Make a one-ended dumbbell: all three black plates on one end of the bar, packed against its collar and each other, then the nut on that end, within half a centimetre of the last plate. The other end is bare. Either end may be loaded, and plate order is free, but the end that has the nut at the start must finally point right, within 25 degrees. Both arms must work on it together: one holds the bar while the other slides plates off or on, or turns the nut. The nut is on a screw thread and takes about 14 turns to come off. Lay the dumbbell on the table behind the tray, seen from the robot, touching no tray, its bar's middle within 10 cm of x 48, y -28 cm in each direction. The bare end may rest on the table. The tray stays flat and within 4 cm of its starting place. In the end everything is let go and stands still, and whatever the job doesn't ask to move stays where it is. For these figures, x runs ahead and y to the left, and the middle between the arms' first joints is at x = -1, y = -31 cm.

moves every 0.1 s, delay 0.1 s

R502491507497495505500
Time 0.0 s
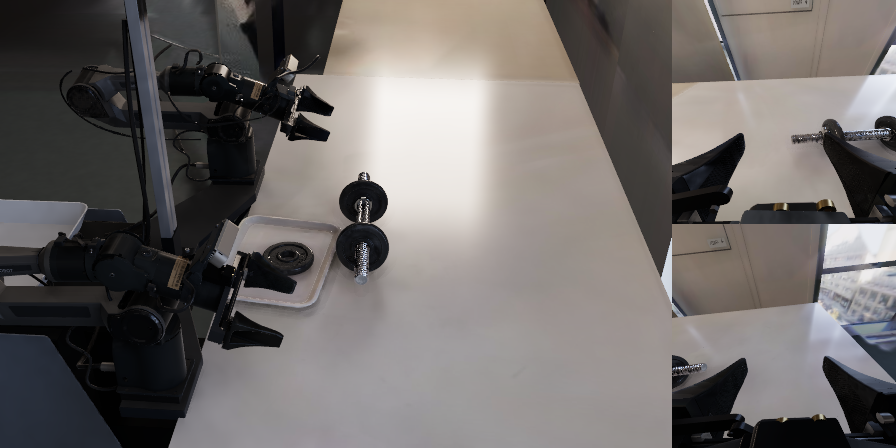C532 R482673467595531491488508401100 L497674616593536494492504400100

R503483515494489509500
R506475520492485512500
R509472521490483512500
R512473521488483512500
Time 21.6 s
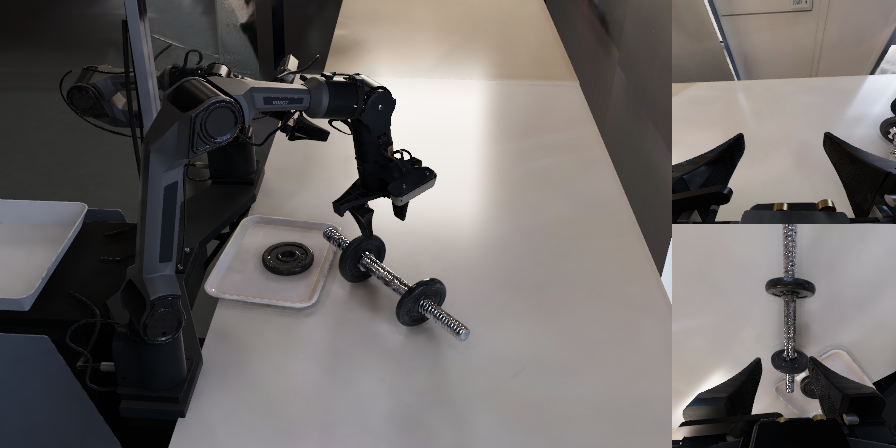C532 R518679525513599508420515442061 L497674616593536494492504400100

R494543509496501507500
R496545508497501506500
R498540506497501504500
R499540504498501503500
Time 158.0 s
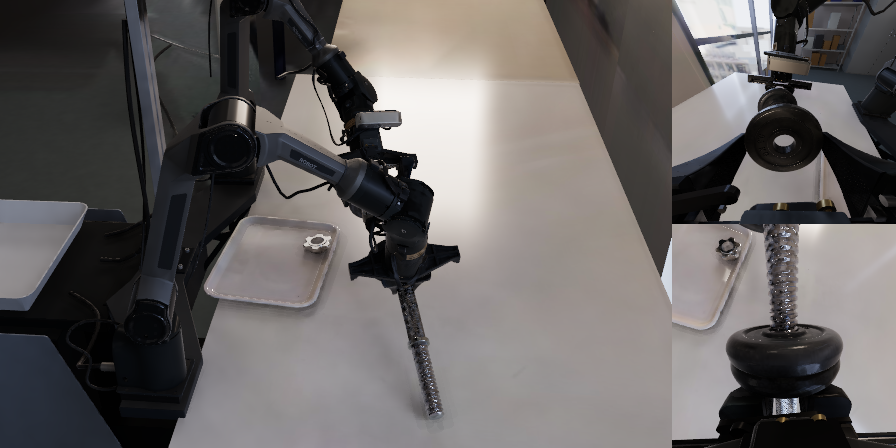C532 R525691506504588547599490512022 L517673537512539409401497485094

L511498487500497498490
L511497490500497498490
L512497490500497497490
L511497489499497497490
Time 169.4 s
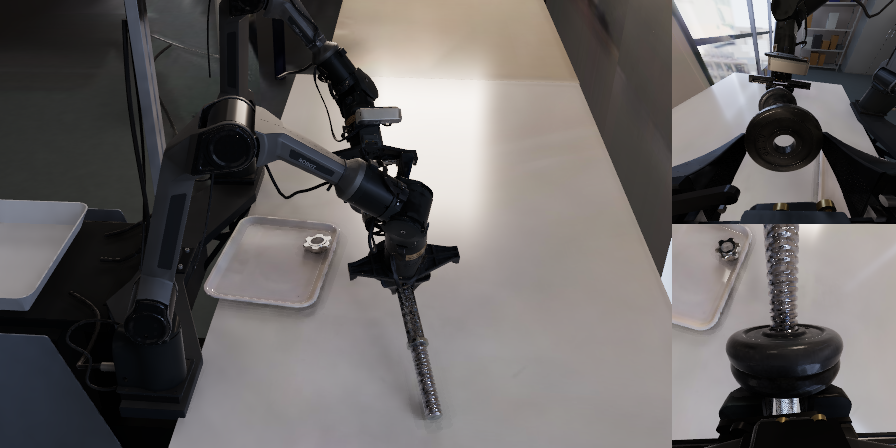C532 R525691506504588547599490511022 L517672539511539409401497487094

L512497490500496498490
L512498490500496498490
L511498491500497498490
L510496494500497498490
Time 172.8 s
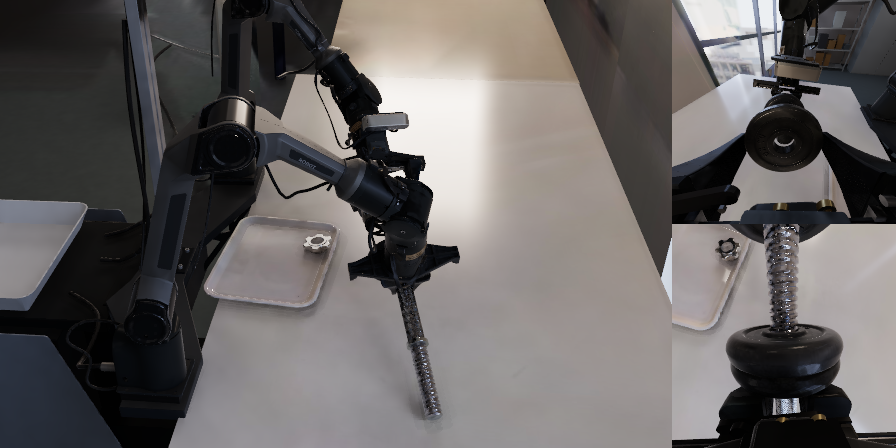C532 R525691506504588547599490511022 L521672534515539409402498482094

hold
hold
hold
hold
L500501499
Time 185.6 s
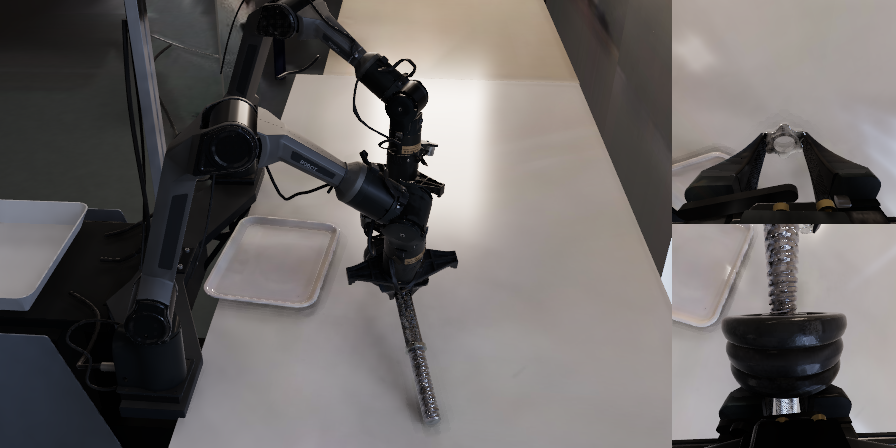C532 R524693505503589545599491512022 L530703576499600501589501454046

R503493502 L519494508500474500490
R503493502 L519495508500474501490
R503494502 L518496507500476501490
R503494502 L512496505501482501490
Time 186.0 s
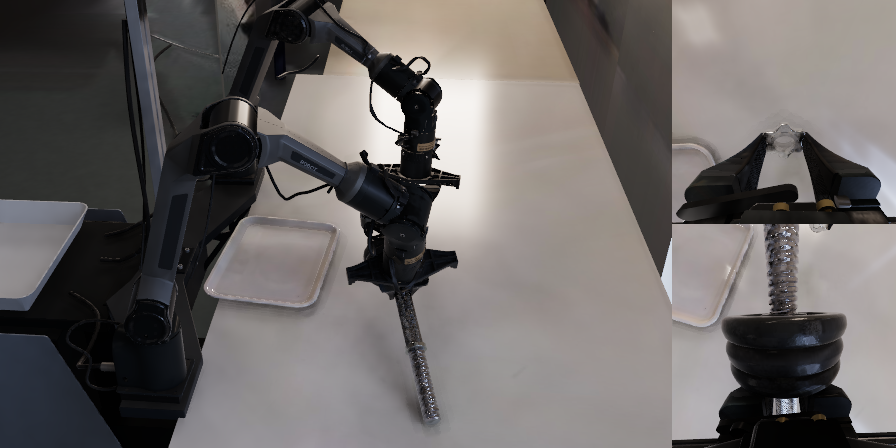C532 R524693505503589545599491512022 L536703578499600501598501480046

R503493502 L507500503501489500490
R503493502 L503502502500494500490
R503493502 L503504502500497500490
R503494502 L503504502
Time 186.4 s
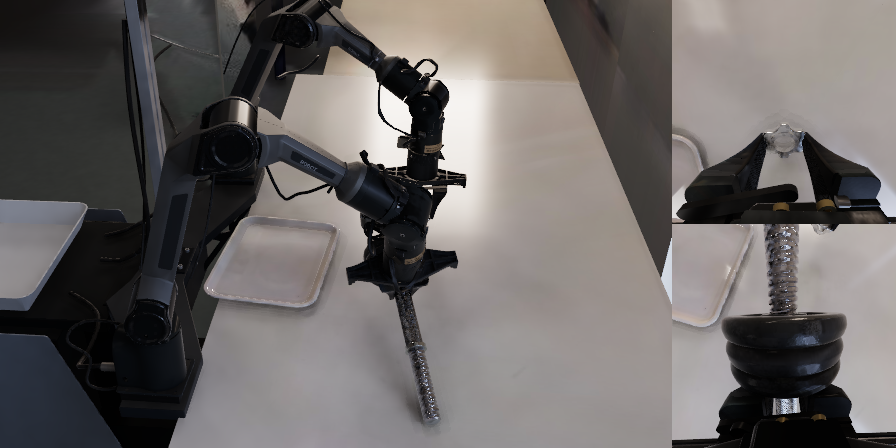C532 R524693505503589545599491512022 L537705579497600502599503489046

R503494502 L503505501500498499490
R503493502 L503506501500497499490
R503493502 L502504501
R503494502 L501501501
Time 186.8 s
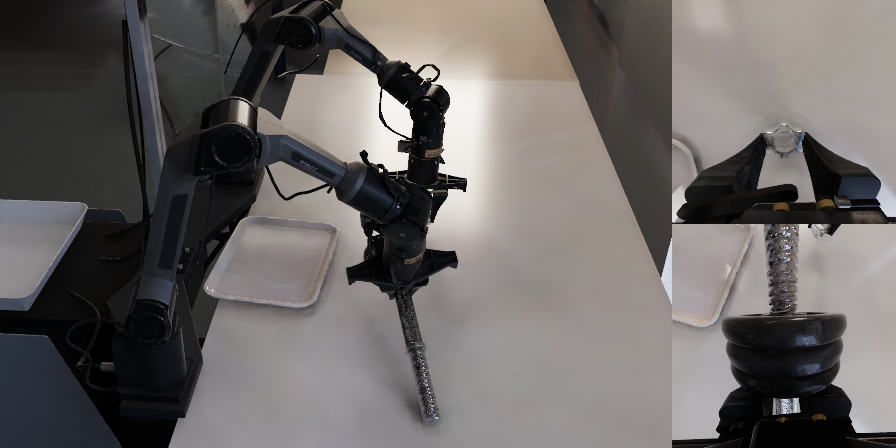C532 R524693505503589545599491512022 L538707579498600502600502491046

R503494502
R503493502 L501498501
R503494502 L501498501
R503494502 L501498501
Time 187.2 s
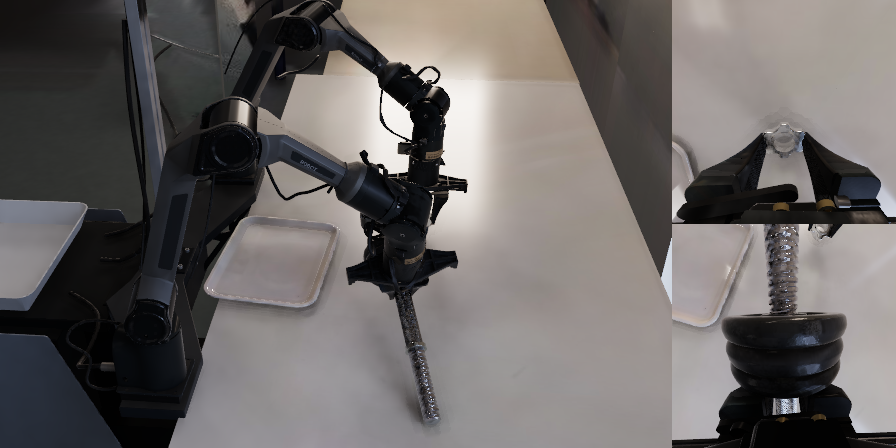C532 R524693505503589545599491512022 L538708579498600502600502492046

R503494502 L501498501
R503493502
R503493502
R503494502
R503493502 L500502500
R503493502 L500505500
R503494502 L500507500
R503493502 L500510500
R503493502 L500512500
R503494502 L500513500
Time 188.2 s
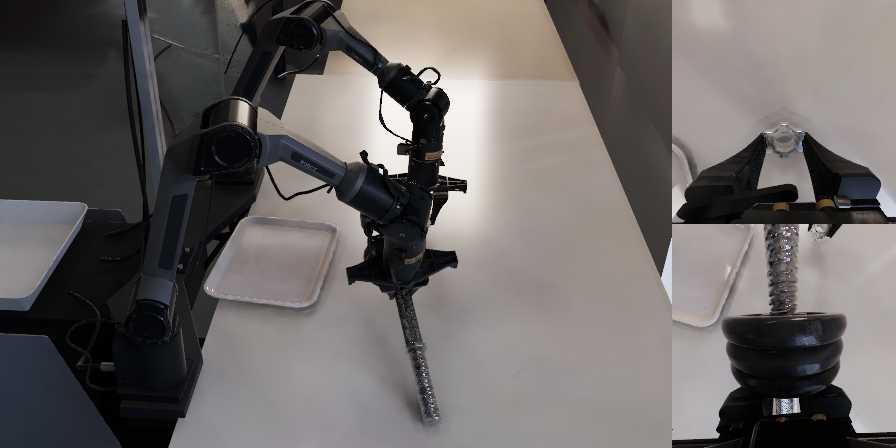C532 R524693505503589545599491512022 L538709579498600502600502492046

R503493502 L499514500
R503493502 L499513500
R503494502 L499513499
R503494502 L499516499
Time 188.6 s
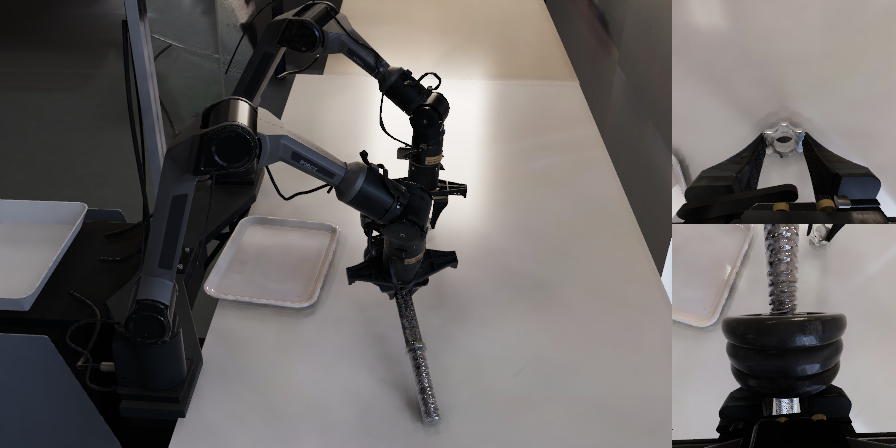C532 R524693505503589545599491512022 L539710579499600502600502492046

R503493502 L500500500
R503493502
R503493502 L499502500
R503493502 L500502500
R503494502 L500502500500500500519
R503494502 L500502500500500500519
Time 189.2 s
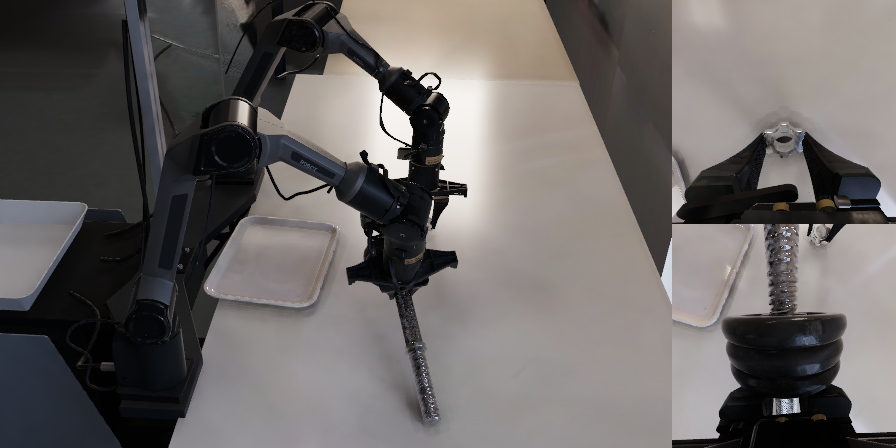C532 R524693505503589545599491512022 L539710579499600502600501492051

R503494502 L500502500500500500513
R503493502
R503493502
R503494502
R503494502
R503493502 L500499499493500501500
R503493502 L500496499486500501500
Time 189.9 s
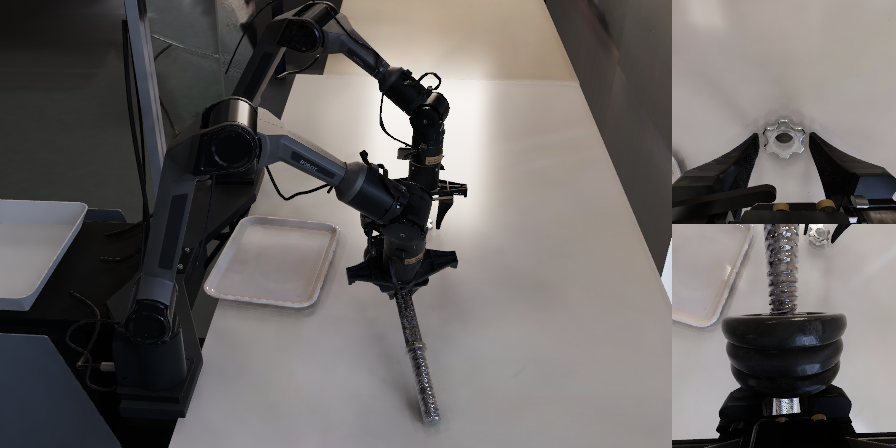C532 R524693505503589545599491512022 L539711579498600500600502493063

R503494502 L499496498481501501500
R503494502 L500495496479501501500
R503493502 L500495495479501500500
R503493502 L500496494479501500500
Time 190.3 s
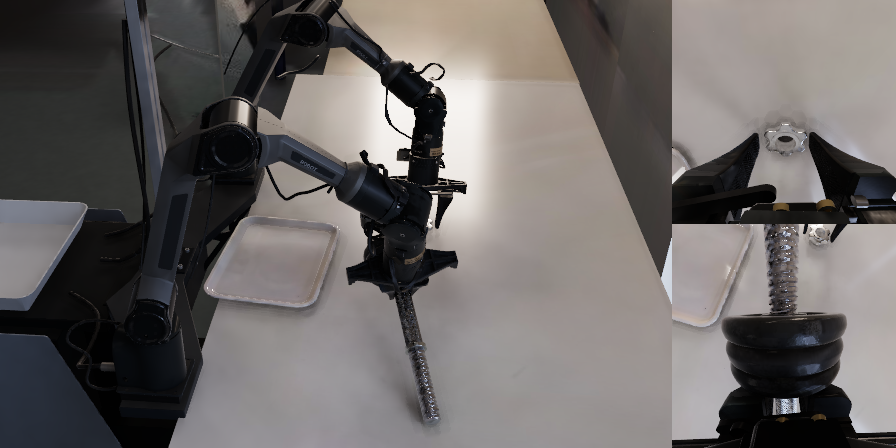C532 R524693505503589545599491512022 L538711579495598478600503493063

R503493502 L500496494479501500500
R503493502 L500495494478501500500
R503494502 L500496495478501500500
R503494502 L499499495478501501500
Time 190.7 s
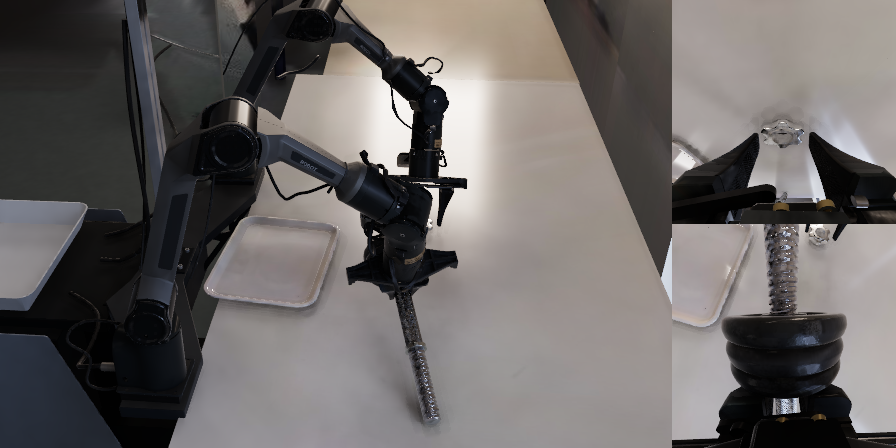C532 R524693505503589545599491512022 L540709578497590456600500494063

R503493502 L495500494478502503500
R503493502 L494499494478502503500
R503494502 L494498494478502503500
R503494502 L494497493477502503500
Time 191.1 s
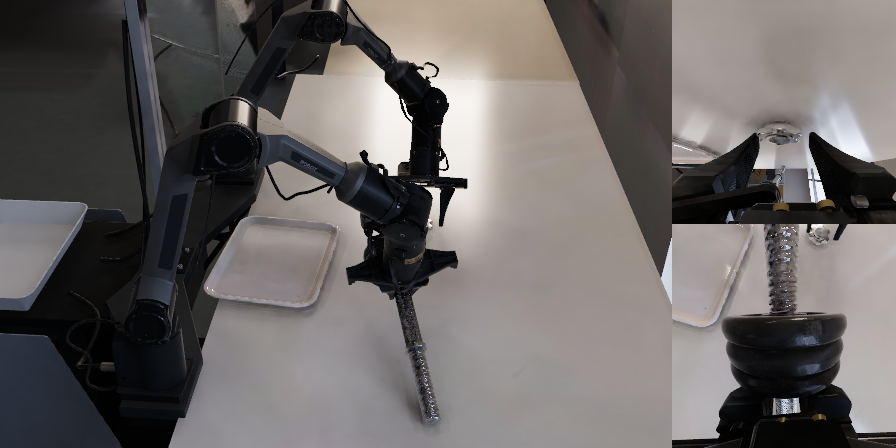C532 R524693505503589545599491512022 L540710578496577437600500494063

R503493502 L495500494484502502500
R503493502 L495503495491502502500
R503494502 L495503495495502501500
R503494502 L495501495497501501500
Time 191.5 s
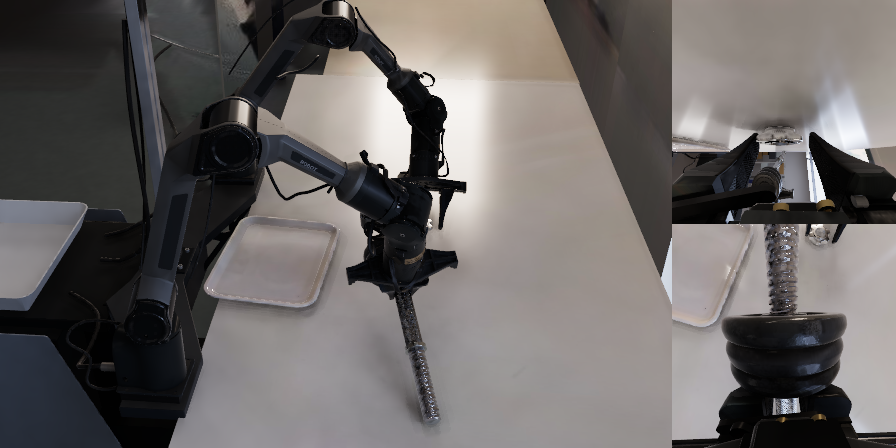C532 R524693505503589545599491512022 L540711577495570428600501494063

R503493502 L496498496497501501500
R503493502 L495498496498501502500
R503493502 L496498497
R503494503 L496498497498501501500
R503494502 L496498497
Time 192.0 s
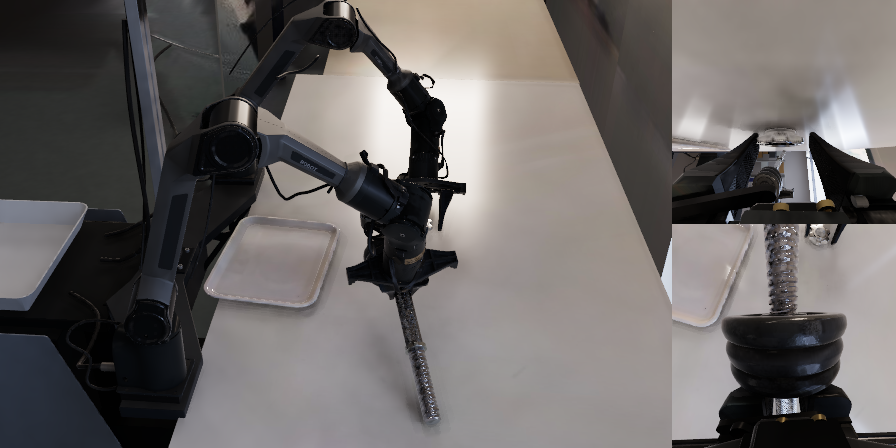C532 R524693505503589545599491512022 L539711577495569428600501493063

R503493502 L497499497
R503493502 L498499498
R503494502
R503494502
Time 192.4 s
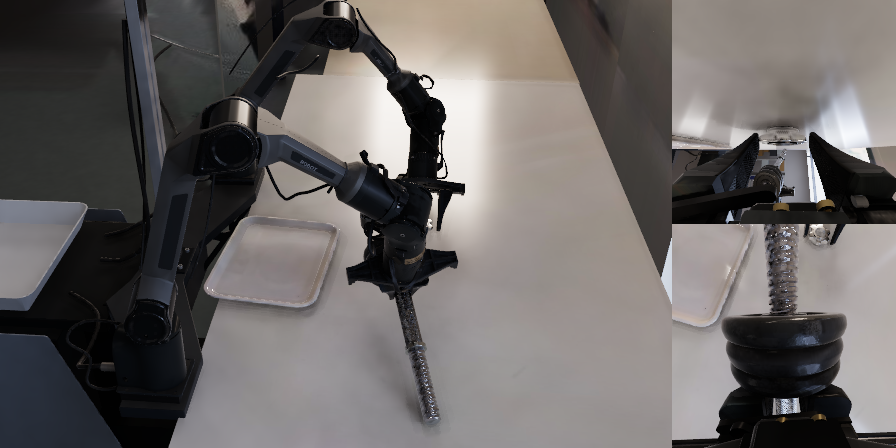C532 R524693505503589545599491512022 L539711576494568427600501493063

R503493503
R503493502
R503493502 L499502499
R503493502 L499504499
R503494502 L500503500
R503494502 L501503500
R503493502 L501502500500500500467
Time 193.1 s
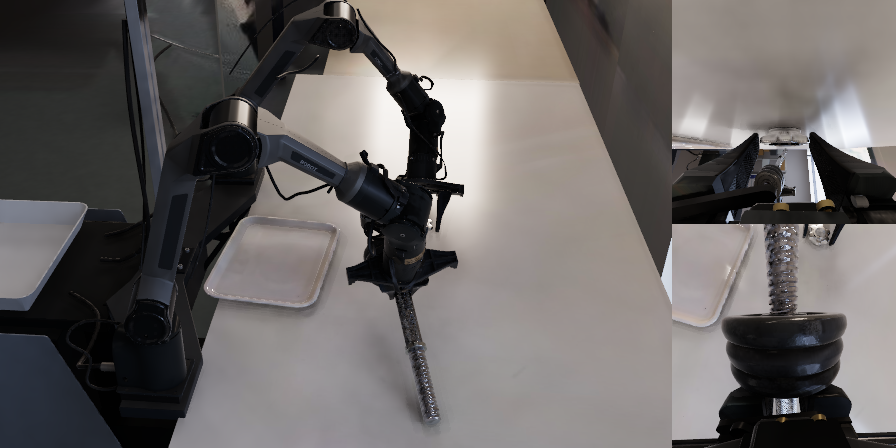C532 R524693505503589545599491512022 L538711576494568427600501493063

R503493502 L501502500500500500467
R503494502 L501502501500500500481
R503493502 L501502501500500500485
R503493502 L501502501500500500485
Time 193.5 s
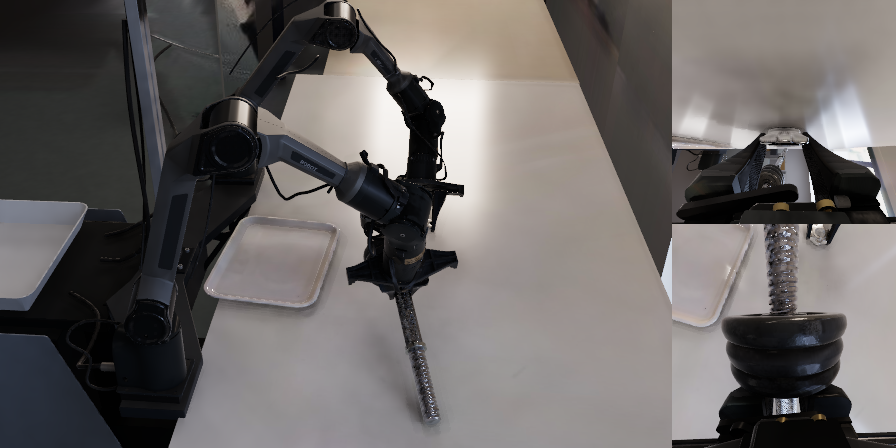C532 R524693505503589545599491512022 L538711576494567426600501493046

R503493502 L501502501501500500485
R503494502 L501495501
R503494502 L501489501
R503493502 L501484501
R503493502 L501478501
R503493502 L501479500
R503494502 L502483500
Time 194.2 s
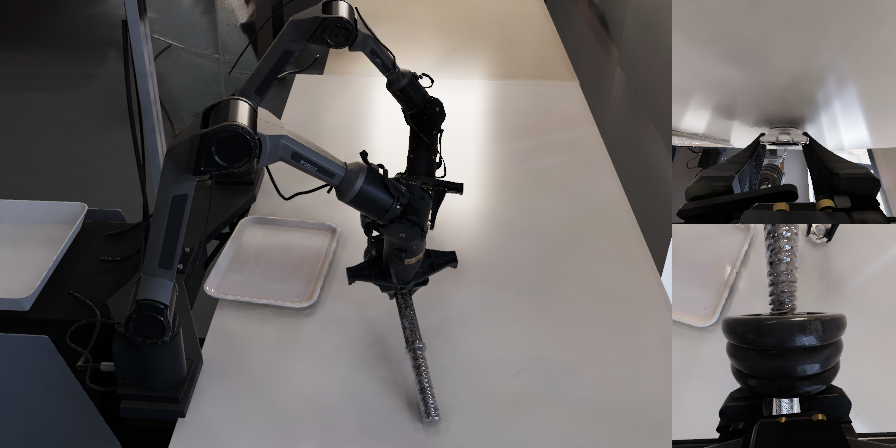C532 R524693505503589545599491512022 L538709576493568427600503493046

R503493502 L503487500
R503493502 L503489500
R503494502 L503489500
R503493502 L503489500
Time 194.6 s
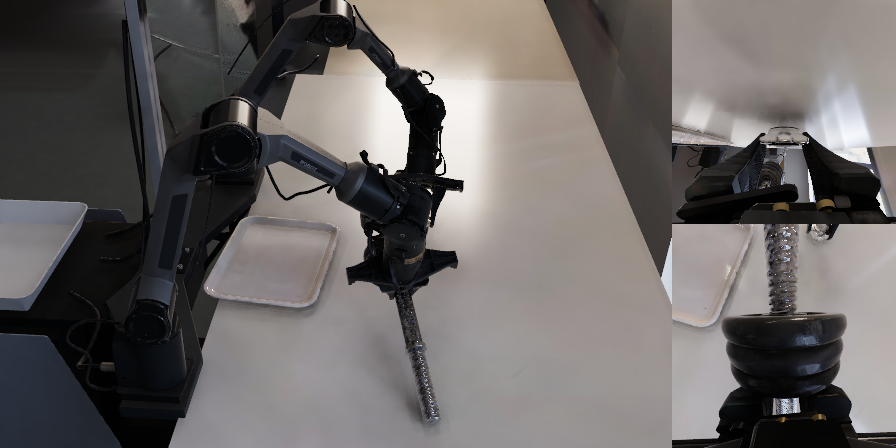C532 R524693505503589545599491512022 L538708576493568427600503493046

R503493502 L503491500
R503494502 L502494501
R503493502 L501498501
R503493503
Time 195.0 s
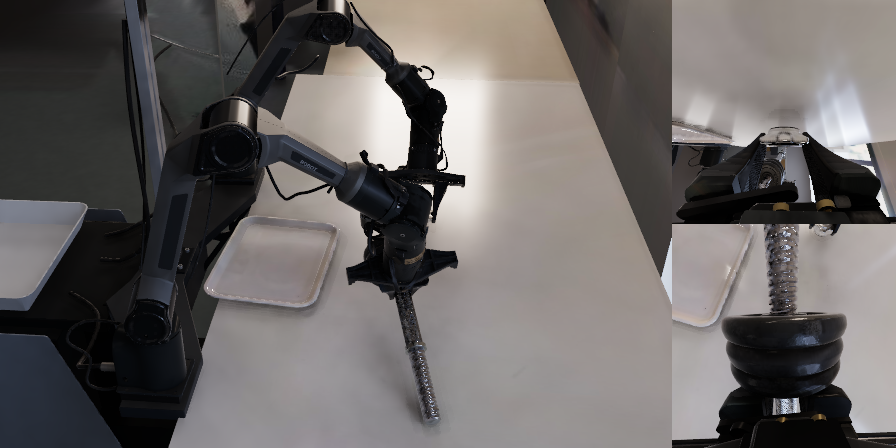C532 R524693505503589545599491512022 L538706576493568427600501492046

R503493502
R503493502
R503494502 L502499500504503495490
R503493502 L504497500508507489490
R503493502 L506497500511510484490
R503493502 L508498499513511482490
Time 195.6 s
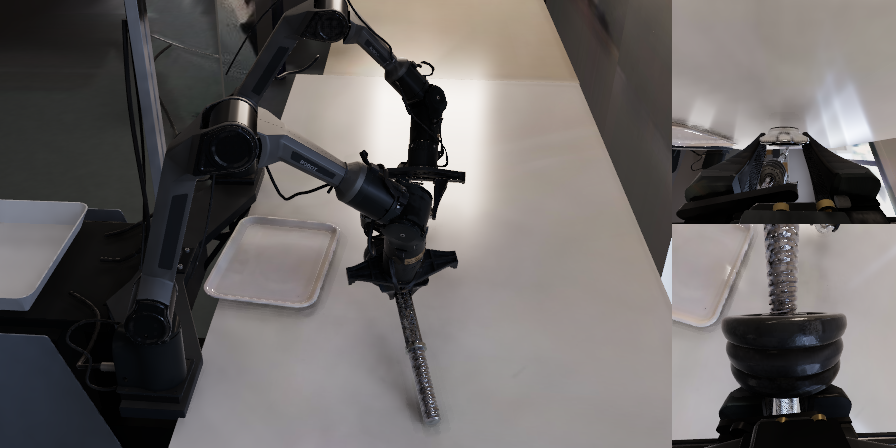C532 R524693505503589545599491512022 L539705577494571430599497489046

R503493502 L509499499514511481490
R503493502 L510499499514511481490
R503494502 L510499500514511481490
R503494502 L509499500514510481490
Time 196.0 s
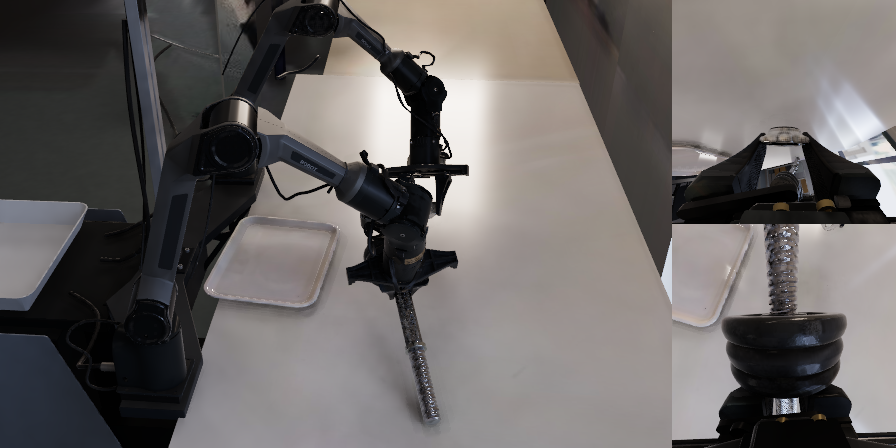C532 R524693505503589545599491512022 L541703576502581442594478472046

R503493503 L509499501514510481490
R503493502 L508500501515510481490
R503493502 L508500501515510481490
R503493502 L509500501514510481490
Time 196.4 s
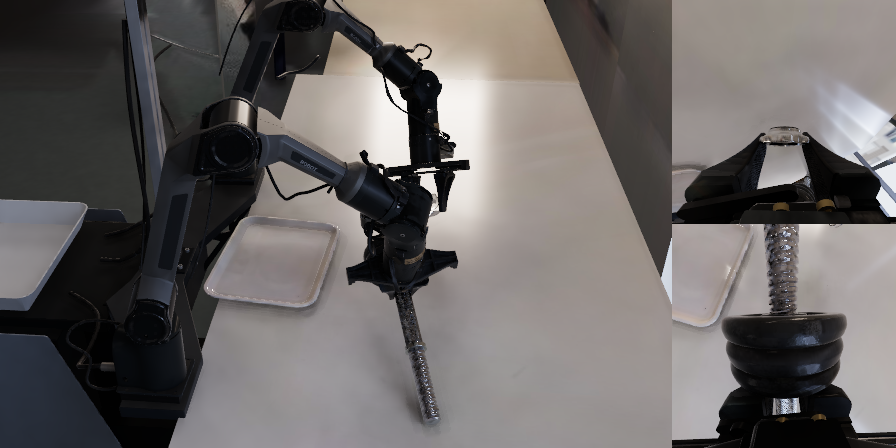C532 R524693505503589545599491512022 L543701576511588453584466457046

R503493502 L509500501514510480490
R503493503 L510499501514510480490
R503493502 L510499501514510479490
R503493502 L511499501514510479490
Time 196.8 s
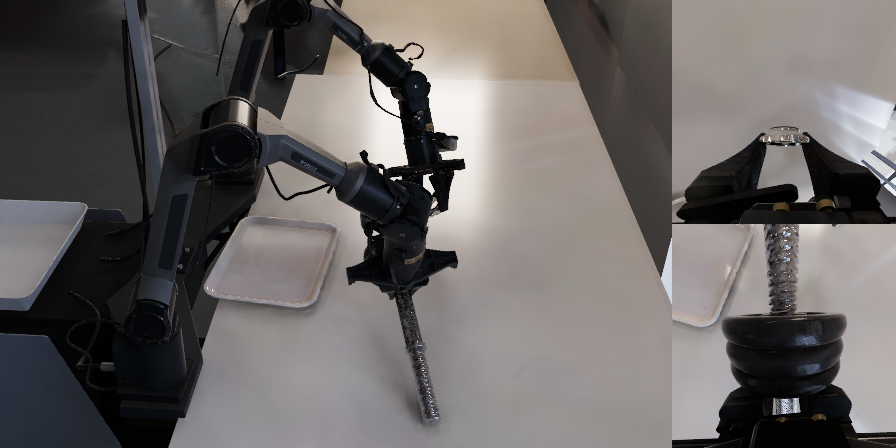C532 R524693505503589545599491512022 L545701576524590463571458443046

R503494502 L512499501514511479490
R503494502 L512499501514511478490
R503493502 L513499501513511478490
R503493502 L513498500513511478490
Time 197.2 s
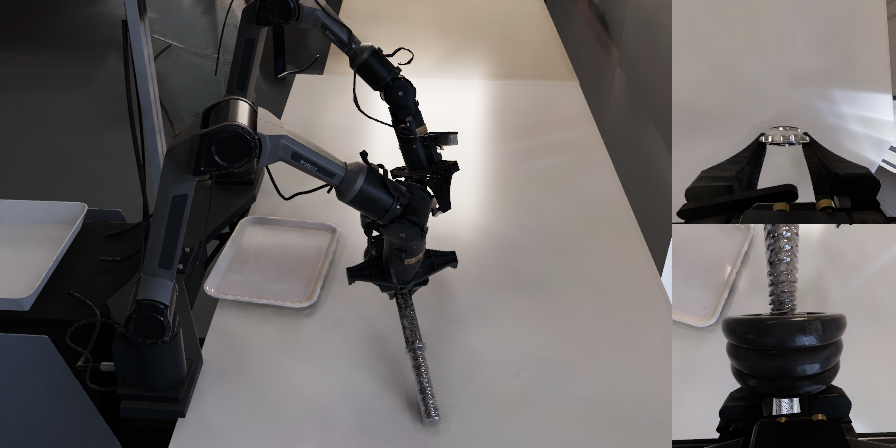C532 R524693505503589545599491512022 L547701576538588472554455429046

R503493502 L513498500513511477490
R503493502 L513497499513511477490
R503494502 L513497498512511477490
R503494502 L513497497510511477490
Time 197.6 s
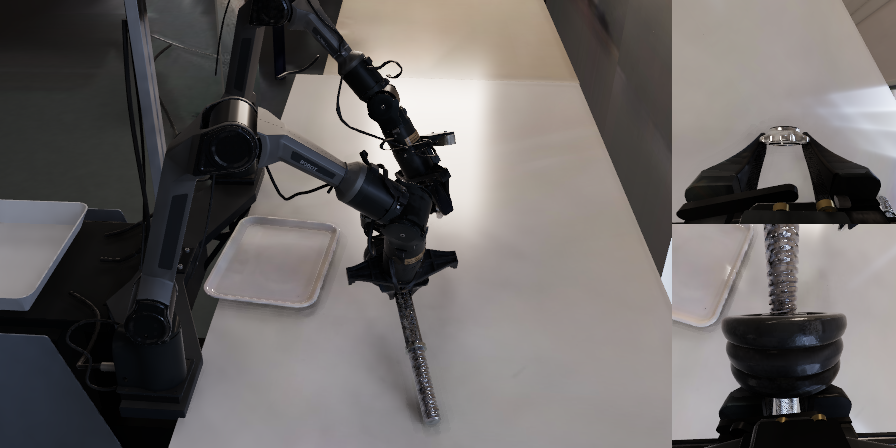C532 R524693505503589545599491512022 L550702577552583479536457417046

R503493502 L513496496510511477490
R503493502 L513497496511511477490
R503493502 L513499498511510477490
R503493502 L512502499510510478490
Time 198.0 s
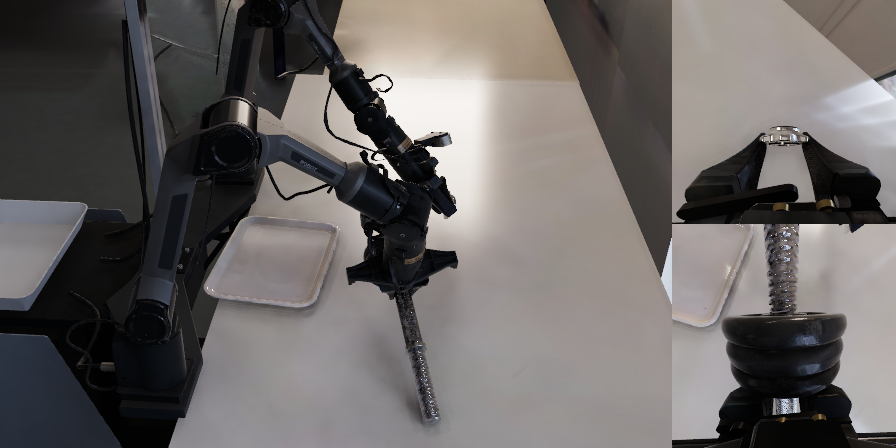C532 R524693505503589545599491512022 L553701576566572479515460410046

R503493502 L511502498511512479490
R503494502 L510501496510513479490
R503494503 L510500496510513478490
R503493502 L509499495510513478490
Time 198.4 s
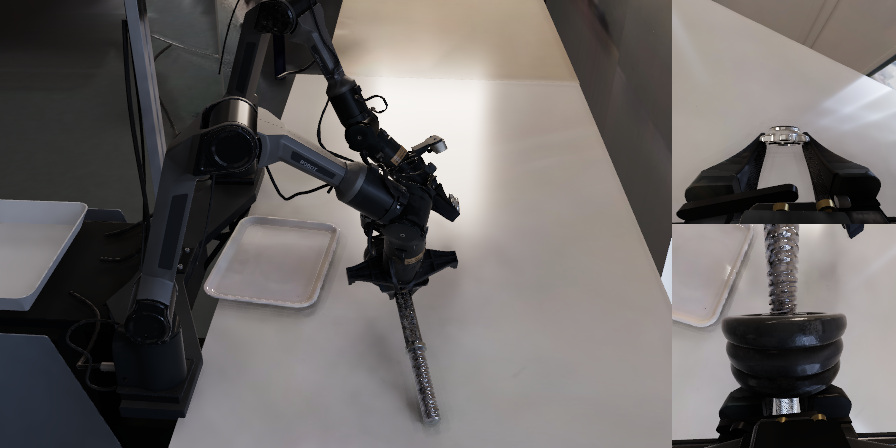C532 R524693505503589545599491512022 L556703577576561478497468405046

R503493502 L508499495511514478490
R503493502 L508499494511514478490
R503493502 L507499494510514478490
R503494502 L507498496510513478490
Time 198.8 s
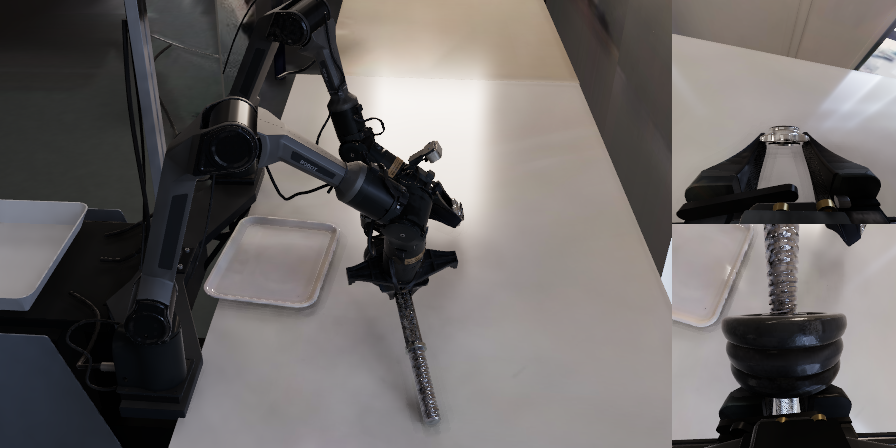C532 R524693505503589545599491512022 L558705575583548472478482404046

R503494502 L507497497510513478490
R503493502 L506496496510513478490
R503493502 L504498497506509484490
R503493502 L501500497503505490490
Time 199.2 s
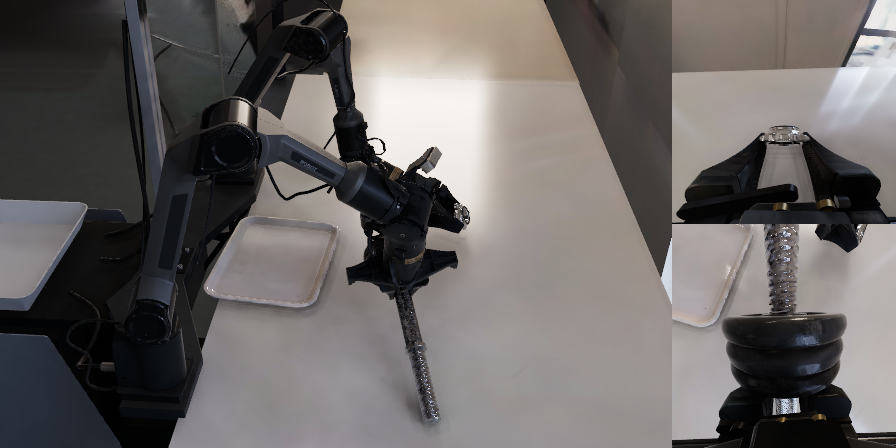C532 R524693505503589545599491512022 L560706575586537465464498407046

R503493502 L500501497500503494490
R503493502 L501498497499502495490
R503493502 L501495497499501494490
R503493502 L502492497499501494490
